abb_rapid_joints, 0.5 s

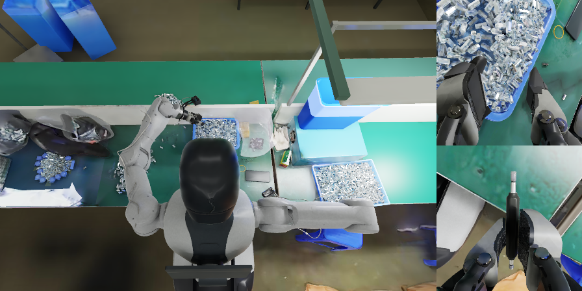R joints -74 20 -4 -134 -34 20 -6, 87 -350 51, 34 21 -92, 52 -85 0, 11. L joints 14 -65 -29 -53 -8 -33 -72, 539 64 238, -1 -73 -68, -76 -44 48, 34. Camera -45 -31 1319, 37 0 -93, -1 -100 0
T_ROB_R: MoveAbsJ [-73.7,20.4,-4.2,-134.4,-33.9,19.7,-6.3], vmax, fine, tool0;
T_ROB_R: g_MoveTo 10.8;
T_ROB_L: MoveAbsJ [14.1,-65.4,-28.7,-53.0,-8.4,-33.0,-71.8], vmax, fine, tool0;
T_ROB_L: g_MoveTo 34.0;

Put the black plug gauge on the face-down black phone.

T_ROB_R: MoveAbsJ [-68.5,18.4,7.5,-135.5,-32.0,13.2,7.0], vmax, fine, tool0;
T_ROB_R: g_MoveTo 0.0;
T_ROB_L: g_MoveTo 34.1;
